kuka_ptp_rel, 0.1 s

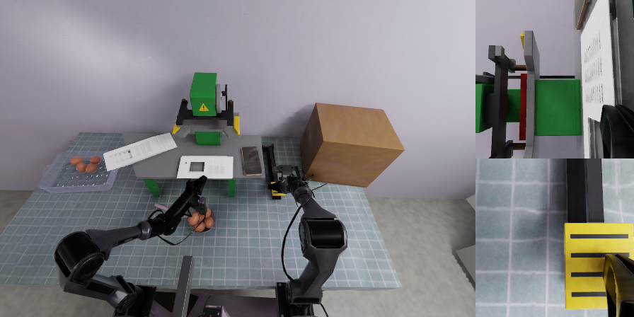R joints 0 98 -61 7 27 -6, 416 -288 86, 47 1 -88, 2 -100 0, 0. L joints -40 91 -38 -9 -50 101, 374 52 207, 86 -51 0, 0 0 -100, 2. Camera -69 -65 893, 63 -2 -78, 0 -100 3

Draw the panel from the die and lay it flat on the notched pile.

L: PTP_REL {A1 0.06, A2 0.07, A3 0.05, A4 0.17, A5 -0.17, A6 -0.15}
L: GRIP(0.0)
